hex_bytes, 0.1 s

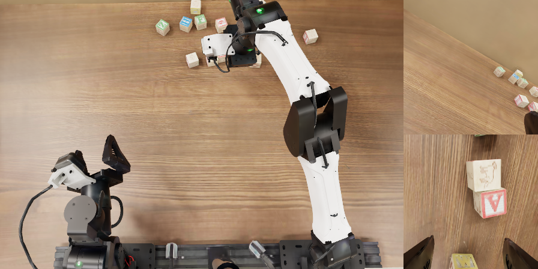R 78 811 495, -20 95 24, -15 -27 95, 52. L -244 723 204, -17 15 97, 86 -45 22, 91. Camera 893, -1 95 31, 100 1 0

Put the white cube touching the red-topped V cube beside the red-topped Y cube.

81A80E81A8008017F06B9800800800800800800000
